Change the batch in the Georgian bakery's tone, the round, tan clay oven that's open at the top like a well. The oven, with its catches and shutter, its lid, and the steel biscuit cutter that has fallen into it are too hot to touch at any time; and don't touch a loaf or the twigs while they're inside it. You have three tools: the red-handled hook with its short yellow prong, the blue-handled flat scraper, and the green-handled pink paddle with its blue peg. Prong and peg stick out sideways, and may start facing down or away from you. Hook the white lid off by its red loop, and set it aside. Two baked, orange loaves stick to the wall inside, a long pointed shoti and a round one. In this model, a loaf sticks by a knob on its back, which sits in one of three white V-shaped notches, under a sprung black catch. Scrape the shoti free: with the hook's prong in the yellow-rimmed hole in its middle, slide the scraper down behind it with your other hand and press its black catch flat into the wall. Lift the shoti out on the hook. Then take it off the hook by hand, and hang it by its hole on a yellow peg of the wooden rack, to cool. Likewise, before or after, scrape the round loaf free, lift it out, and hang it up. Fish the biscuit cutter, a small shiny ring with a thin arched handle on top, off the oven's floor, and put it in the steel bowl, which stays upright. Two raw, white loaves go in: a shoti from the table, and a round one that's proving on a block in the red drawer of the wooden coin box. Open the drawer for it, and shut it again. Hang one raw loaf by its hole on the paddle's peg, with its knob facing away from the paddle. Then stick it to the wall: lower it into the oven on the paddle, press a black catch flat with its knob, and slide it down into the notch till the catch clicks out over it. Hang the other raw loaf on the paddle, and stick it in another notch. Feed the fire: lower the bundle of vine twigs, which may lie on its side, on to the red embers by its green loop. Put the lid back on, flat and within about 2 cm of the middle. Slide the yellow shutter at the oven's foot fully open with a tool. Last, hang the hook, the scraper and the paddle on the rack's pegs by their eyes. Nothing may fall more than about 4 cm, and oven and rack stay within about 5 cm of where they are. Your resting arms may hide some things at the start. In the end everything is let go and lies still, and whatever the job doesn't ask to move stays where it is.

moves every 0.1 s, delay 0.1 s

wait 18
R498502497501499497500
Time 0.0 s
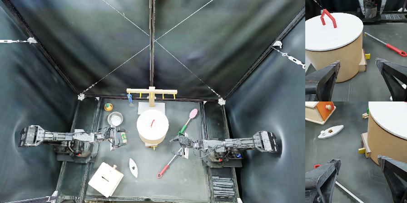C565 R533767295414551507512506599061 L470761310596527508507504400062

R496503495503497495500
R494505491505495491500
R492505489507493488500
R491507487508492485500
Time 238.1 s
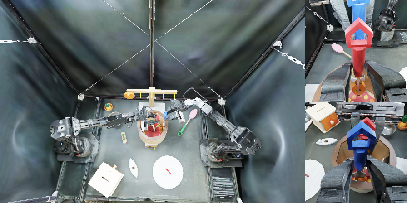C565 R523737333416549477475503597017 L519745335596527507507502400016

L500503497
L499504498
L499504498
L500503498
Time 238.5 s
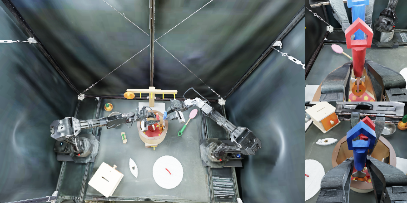C565 R523737333416549477475503597017 L519745334596526507506502400016

L500504498
L500504498
L500504498
L500504498
L500504498
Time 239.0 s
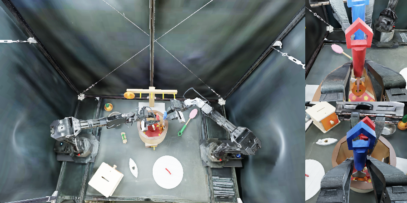C565 R523737333416549477475503597017 L519745334596526507506502400016

L500503498
L500503498
L500503498
L500503498
R500501499500502499490 L500494499500500500490
R500503497500503499490 L500484499500499498490
R500505497500504499490 L500481498
R499506497500505499490 L501479497502500497490
R499506498500505498490 L501485496
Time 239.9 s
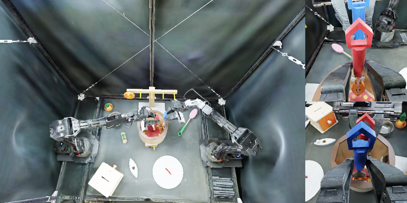C565 R523738333415550481480502598017 L518744334596527507507501400016

R499506498500505498490 L501487498
R500505498500505498490 L500496500500500499490
R500506498500506499490 L499502501499500500490
R500505498501506499490
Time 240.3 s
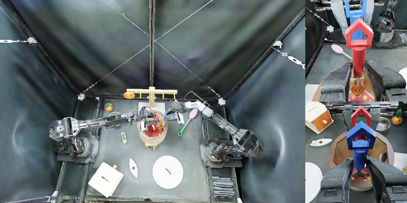C565 R523739333415551487487502599017 L518744334596526507507501400016

R499506498501505499490 L499502501
R500506498501505498490 L499502502
R500506499500505498490
R501507498500504499490
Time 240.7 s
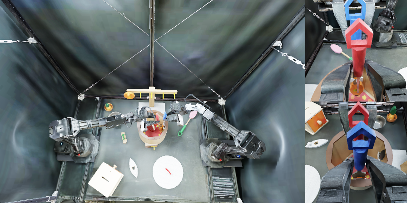C565 R523741333415552494493501600017 L518744333596526506506501400016

R502508498500503499490
R504508501 L500501502
R505508502500502500490
R505509502
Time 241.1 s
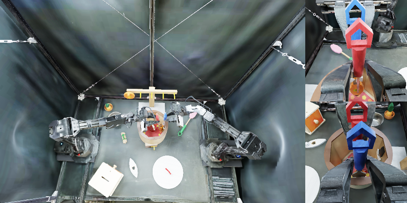C565 R524743333415552496496501600017 L518744333596526506506501400016

R505511502
R504512502
R504512502
R503514502499501498490
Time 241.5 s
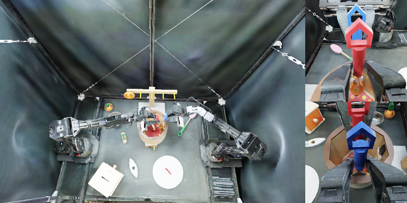C565 R525745333415552496496501600017 L518744333596526506506501400016

R503516504499501497490
R503515504499501497490
R503515503
R503513502
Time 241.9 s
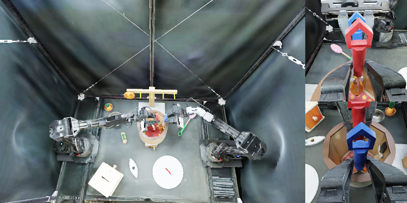C565 R525748333415553496496502600017 L518744334596526506507501400016

R502513502
R502513503
R502510503
R502508502
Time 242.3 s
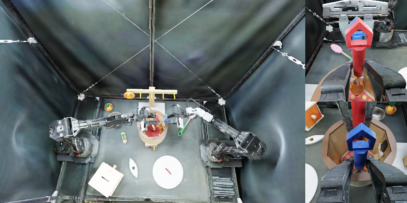C565 R525750333415553496496502600017 L518744334596526507507501400016

R502504501500500499490
R502501501
hold
R502501502
R501502502
R501502502
R501501502
R501501502
R501500502
R501500502
R501501502
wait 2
R501501502
R501500502
L500491501501500499490
L500483502502500498490
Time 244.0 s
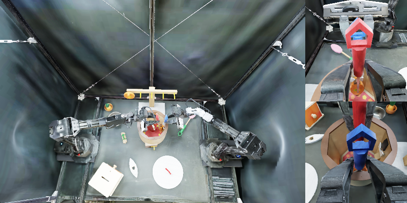C565 R525751333416553496496502600017 L518744334596527507507501400016

R501500502 L501481501
R501500502 L500482501
L500485500
L500485500
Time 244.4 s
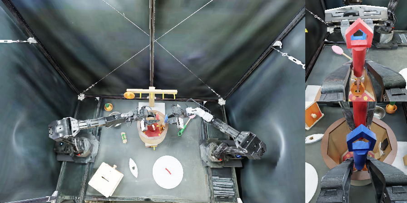C565 R525751333416553496496502600017 L518742334596526507507502400016

L500488500
L500489500
L499492499500500499490
L499495499
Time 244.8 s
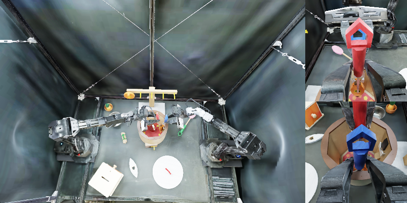C565 R525751333416554496496502600017 L518741334596527507506502400016

L499497499500500500490
L499499499
L499497499
L499498499
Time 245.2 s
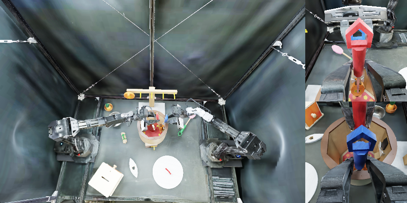C565 R526751333416554496496502600017 L518741334596527507506502400016

L499498499
L500498499
L499498499
L499497499
L499497499
L499498499
L499498499
L499497499
L499497499
L499498499
L499497499
L500496499
L499497499
R498493501502499501490 L500487499500500498490
R498486502503499502490 L501478499500500496490
R497484499502499502490 L501476499500500496490
R496485495500498501490 L500477499500500497490
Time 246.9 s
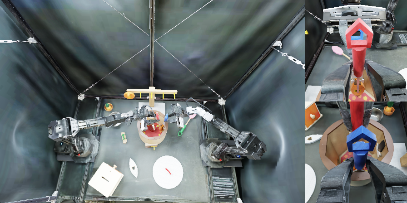C565 R525748334415553498496499600017 L518739334596526507506502400016

R496487494 L499481500
R496487493 L499482501501500498490
R496487494 L499483502
R497487494 L500483501
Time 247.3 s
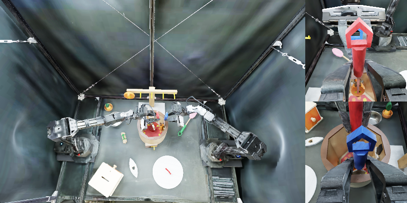C565 R525743335415553497496499600017 L518736334596526507506502400016

R497491494 L500486500
R497495494 L500489500
R498500494 L499493499500499499490
R499502495499499500490 L499496498
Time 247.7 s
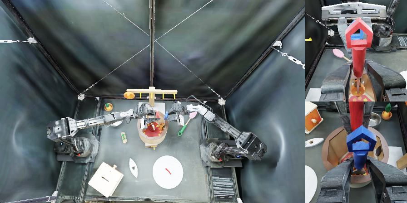C565 R525742335415553497496499600017 L518735334596526507506502400016

R500504495 L499498497500500500490
R499504494 L499499498
R499504494 L499499498
R499504494 L499498498
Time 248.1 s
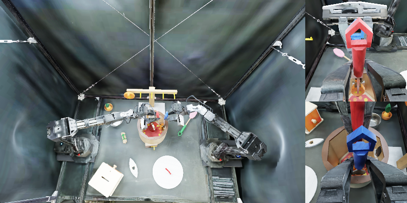C565 R525742335415552497496499600017 L518735335596526507507502400016

R499504494 L499498497
R499504494 L499498497
R499504494 L499498498
R499504494 L499499498
R500503495 L499498498
R499501496 L499498498
R499501496 L499498498
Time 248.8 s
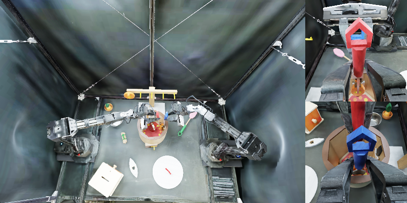C565 R525742334415553497496500600017 L518735335596526507507502400016

R499501496 L499498498
R499501496 L499498498
R499501496 L499498498
R499501496 L499499498
R500501496 L499499498
L500500498
L500500498
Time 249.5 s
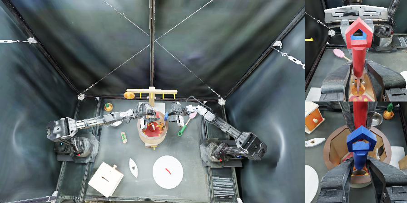C565 R525743333415553496496500600017 L518734335596526507507502400016

hold
L500500498
L500500498
L500500498
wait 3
R499489500500501499490 L497500495499501500490
R498477500 L493498494
R499463502 L490497496
R502455505 L490498499499500500490
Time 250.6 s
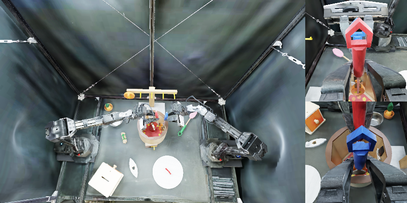C565 R524738333416554496496501600017 L516734333596526506506501400016

R503462506 L492499502
R511469507502502501490 L491499504
R516474508 L490499504
R518476508 L490498504
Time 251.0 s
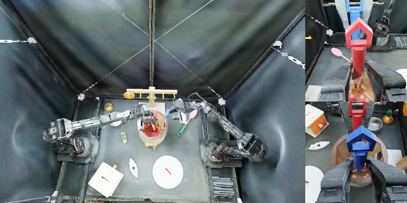C565 R527727333416554496495501600017 L513733332597526505506500400016

R516481508 L491499504
R513483506 L492500505
R511486506 L492500505
R508487505500501500490 L493500505
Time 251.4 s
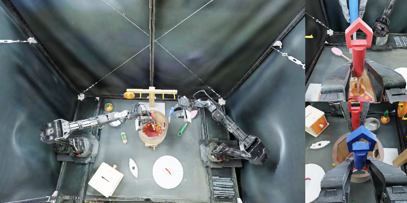C565 R532723333416553496495500600017 L510732332597525505506501400016

R508488506 L494500505
R507489505 L494500505
R506490506 L495501504
R503493505 L497502505
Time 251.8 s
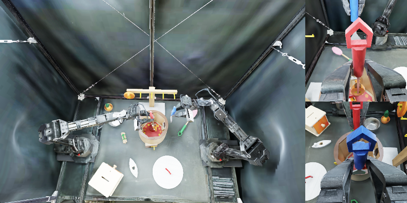C565 R534720333416554495495501600017 L509731332597525506505501400016

R502494505 L499502505
R501497504 L500501506
R501499503 L501499506
R500499504 L501499506
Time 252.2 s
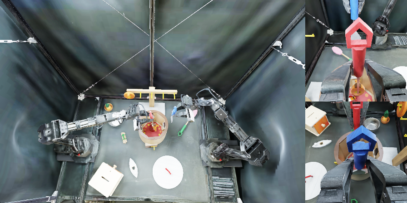C565 R534720333416554496495500600017 L508732332596526505505500400016

R500501504 L501498505
R500501504 L501498505
R500501504 L501497505
R500500504 L501497506
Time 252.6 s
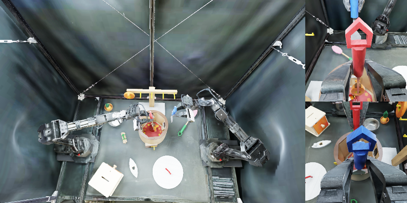C565 R534720333416554496495500600017 L508732332596526505506500400016

R500501504 L501497506
R500501504 L501497506
R500501504 L501497506
R500501504 L501498505
R500500504 L501499503
R500501504 L502501501
R500500504 L502501500
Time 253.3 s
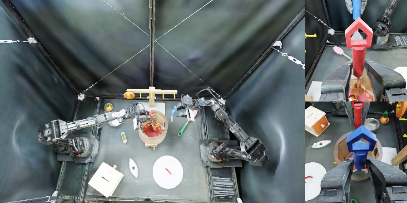C565 R534720333416553496496500600017 L508731333596526506506501400016

R500500504
R500501503
R500501503
L501502501
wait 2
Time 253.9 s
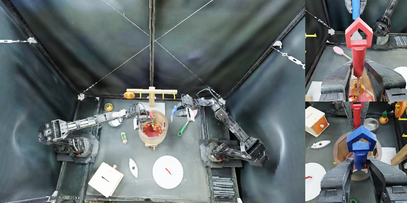C565 R534720334415553497496500600017 L509731333596526506506500400016

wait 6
R499494502499503500490 L507500500500500502490
R498486505500506500490 L515500500501500505490
R498479511501512499490 L517495498501501507490
R498475513502516499490 L515490495502502508490
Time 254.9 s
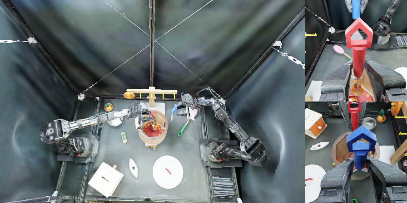C565 R535718337416555503505503600017 L512731335595530507508499400016

R498475513502517499490 L508477494503502505490
R499475512503516500490 L501466495504502502490
R500478511503514500490 L498462495504502499490
R499480514502516500490 L500458497503501499490
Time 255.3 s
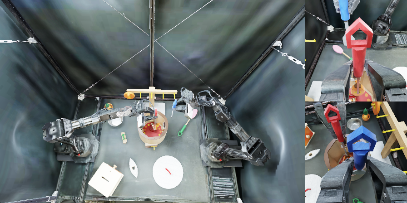C565 R534712342420556519526504597017 L514723333594534506506501400016

R498482517501519499490 L502453498502500500490
R498484517502519500490 L502452499
R499487515502518500490 L501454498
R500487512503514500490 L500463497
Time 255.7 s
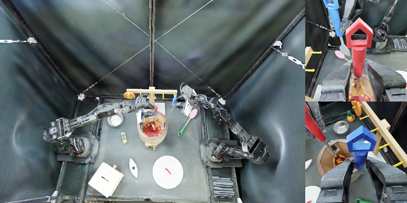C565 R534709347427558536548505588017 L514707334594534506506501400016

R500490513503516500490 L500464496
R502493515503519500490 L501461496
R503502515503521498490 L498463486501501499490
R505510515503521496490 L494467476501501497490
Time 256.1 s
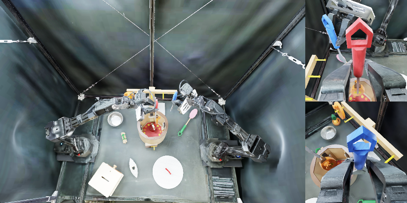C565 R535710352438560551567506574017 L514694333594534506506502400016

R504513512503519496490 L496482463501502499490
R504516509503517496490 L496490455
R504514506503514496490 L497496457500501500490
R502516504502513496490 L497499457
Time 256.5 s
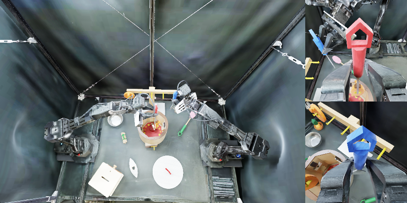C565 R536715355453562563582504557017 L513691320594534505504501400016

R501519503502514496490 L497501458
R499521502502514495490 L497501456
R497527501503515495490 L495504457502499500490
R497533502504517494490 L493508459502498500490
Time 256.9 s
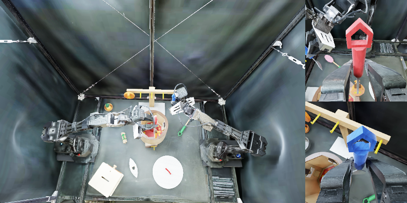C565 R536724356468564570591501541017 L512692306593536505506500400016

R498526502504513495490 L493508470503498500490
R498524504505511495490 L498517476503496500490
R498526506506511495490 L502527481502492500490
R497531508506513495490 L505535479503491501490
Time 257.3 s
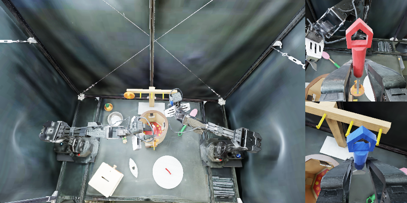C565 R535736357484564575597496524017 L511697298592536511513499401016

R497519505505508496490 L505525483504495501490
R496518507506508497490 L504524484504492501490
R494523510507510497490 L503527486503486501490
R495521508506509497490 L503524485504488501490
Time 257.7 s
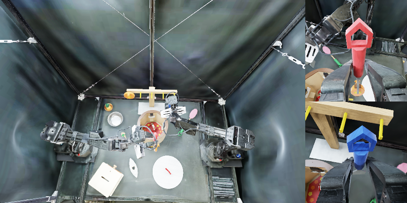C565 R533747360496563578599492511017 L513706293590537523525499403016

R490512510507508500490 L500526483505488501490
R485505512508509504490 L497530485504485500490
R479499513508508507490 L496528486504486500490
R476494512507507509490 L495522487504490501490
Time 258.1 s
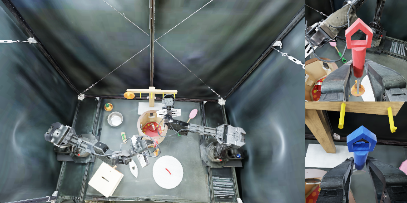C565 R530754363505559580600493499017 L513715287584538538542500409016

R478494511506505509490 L496512494504494500490
R482497512505505508490 L498505498503498500490
R489494509505503505490 L499502499
R495495506504501502490 L498499499
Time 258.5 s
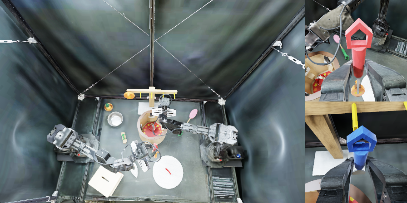C565 R524757366506558581600501492017 L512718286582538543546502411016

R500496505504500501490 L498498500502500499490
R501498504503500500490 L498496500
R503500504503500500490 L498496501
R504500504503500500490 L498495501
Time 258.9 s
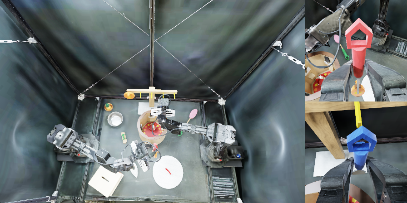C565 R524759366506558581600501492017 L512718286582538544546502411016

R503499504503499499490 L498494501501500498490
R503497504503500499490 L497493500
R502494504503500500490 L498494501
R502492504503500500490 L498494501
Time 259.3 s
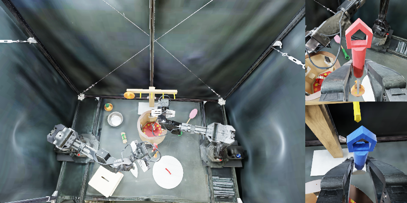C565 R524761366507558581600500492017 L512718286582538544547502411016

R500490503504499501490 L498494500
R498489502504499501490 L498494501
R498488502504499501490 L498494500
R499489502503499501490 L498494500
R498489502503499501490 L498494501
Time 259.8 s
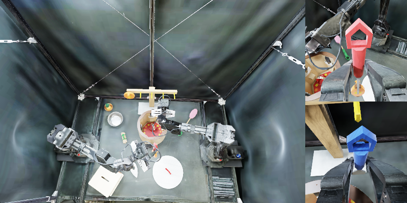C565 R524761367506558581600500492017 L512717287582537544547502412016

R499489502503500501490 L498497500
R499488503504500501490 L498498500
R498488502504499501490 L498498499
R499488503504499501490 L498499499
R498488502503499501490 L498499499
R499488502503499501490 L498499499
R499488502503500501490 L498499499
R499488502504499501490 L498499499
R498488502504499501490
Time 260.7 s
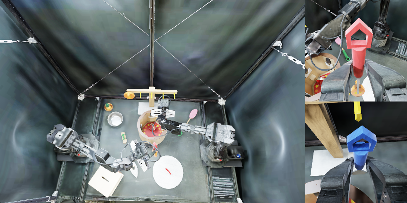C565 R524762367506558581600500492017 L511717287582536544547502412016

R498488502504499501490
R499488502503499501490
R499488502503499501490
R499488502503499501490
R499485506504499501490
R497482510505499502490
R498478512506499502490
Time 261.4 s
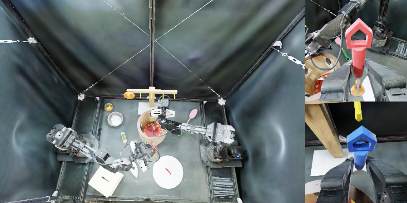C565 R524761367506558581600500493017 L511717286582536544546502411016

R499474513507499502490
R499479510506499501490
R499482507505499502490
R498487504504499501490
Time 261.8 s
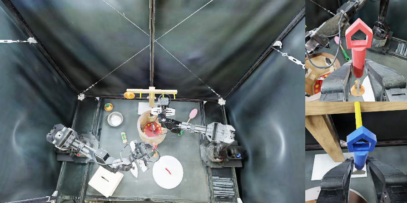C565 R524759369506556583600500493017 L511717286582536544546502411016

R498490502503499501490
R499493501
R499494501502499500490
R499493501
R499492501
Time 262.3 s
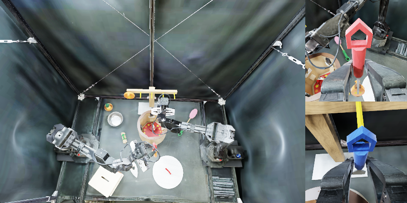C565 R523760369505556582600500493017 L511717286582536544546502411016

R499491502503499500490
R500490502503499500490
R499489502504499501490
R500489502504499500490
R500490502503500500490
R500489502503499500490
R499490502503499500490
R499489502503499501490
R500489502504500501490
R500489502504499501490
R500489502504499500490
R500489502503499500490
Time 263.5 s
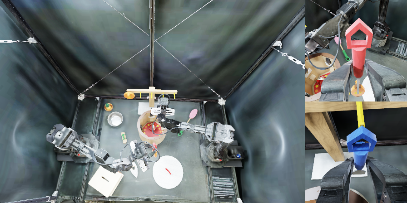C565 R523761369506556582600500493017 L511717286582536544546502411016

R500489501503499501490
R501485502504499501490
R502482503505499500490
R503479505506500500490
R503476507506500501490
R502478506505500502490
